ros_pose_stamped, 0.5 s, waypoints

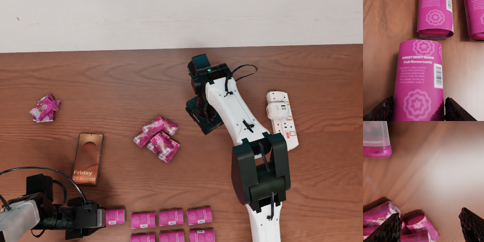R 420 -119 90, -3 7 -100, -84 -55 -1, 54. L 169 174 30, 5 -67 -74, -100 -5 -2, 42. Camera 53 -43 920, 42 -2 -91, -3 -100 0
right_pose: {position: {x: 0.4200, y: -0.1186, z: 0.0899}, orientation: {x: -0.879, y: 0.475, z: 0.031, w: 0.025}}
right_gripper: {position: 0.0542}
left_pose: {position: {x: 0.1693, y: 0.1742, z: 0.0297}, orientation: {x: 0.674, y: -0.644, z: 0.268, w: 0.243}}
left_gripper: {position: 0.0417}

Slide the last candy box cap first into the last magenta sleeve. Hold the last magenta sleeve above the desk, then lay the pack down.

right_pose: {position: {x: 0.4243, y: -0.1227, z: 0.0793}, orientation: {x: -0.879, y: 0.475, z: 0.033, w: 0.009}}
right_gripper: {position: 0.0554}
left_pose: {position: {x: 0.1581, y: 0.1663, z: 0.0215}, orientation: {x: 0.663, y: -0.643, z: 0.272, w: 0.269}}
left_gripper: {position: 0.0364}
